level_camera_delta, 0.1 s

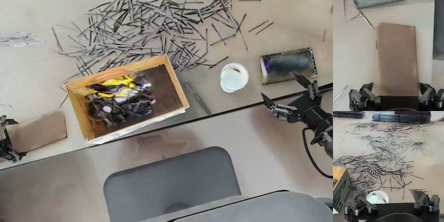R 266 964 226, -44 57 70, 85 2 52, 88. L -422 1187 116, 23 96 15, 36 6 -93, 88. Camera 1199, 0 99 16, 100 0 0

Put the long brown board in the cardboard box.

L495504506493501498461
